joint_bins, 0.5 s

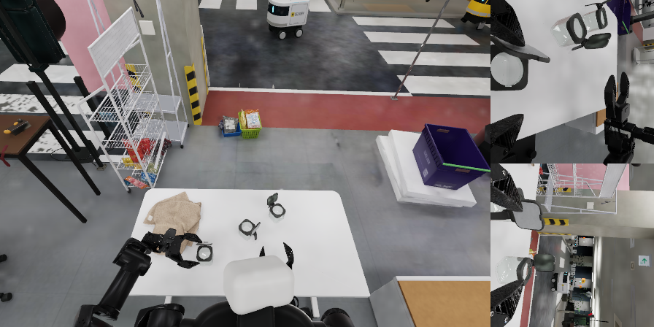R joints 32 -1 12 -113 10 -17 -1, 413 -109 158, 98 19 5, 18 -98 7, 92. L joints 1 55 -7 -99 23 2 -75, 369 217 128, 3 -86 -50, -100 -3 0, 92. Camera -63 33 1251, 66 0 -75, 2 -100 2

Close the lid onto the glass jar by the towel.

128 128 128 128 128 128 128 255 150 127 132 127 123 112 135 253
